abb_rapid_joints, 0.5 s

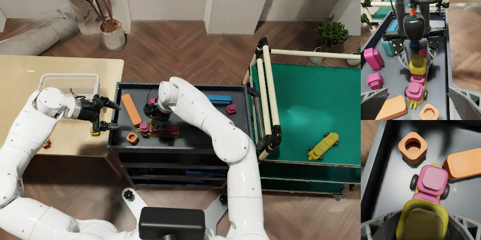R joints 8 -92 -29 -47 54 19 64, 503 101 178, -7 33 -94, 96 26 2, 44. L joints -27 -23 39 -79 -66 0 -68, 466 239 298, 16 -77 -62, -99 -17 -4, 67. Camera 8 -3 1199, 45 0 -89, 4 -100 3
T_ROB_R: MoveAbsJ [7.7,-91.6,-29.0,-46.8,54.2,18.9,63.7], vmax, fine, tool0;
T_ROB_R: g_MoveTo 43.9;
T_ROB_L: MoveAbsJ [-27.3,-22.9,39.1,-79.1,-66.1,-0.2,-68.1], vmax, fine, tool0;
T_ROB_L: g_MoveTo 67.0;

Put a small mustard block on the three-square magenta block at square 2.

T_ROB_R: MoveAbsJ [6.9,-92.9,-28.8,-45.5,54.7,21.0,62.5], vmax, fine, tool0;
T_ROB_R: g_MoveTo 0.0;
T_ROB_L: g_MoveTo 67.5;
